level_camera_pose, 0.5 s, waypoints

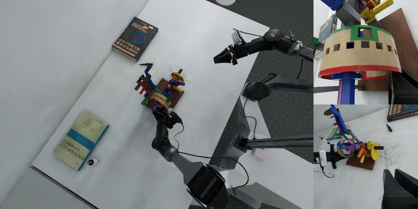R 280 673 400, -85 52 -10, 18 46 87, 12. L 36 817 191, 7 55 83, 62 63 -47, 4. Camera 876, 0 97 26, 100 0 0
R570668350415552490518546587012 L509704298507555583562563453004

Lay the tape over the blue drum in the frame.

L509706298508555583562563453000
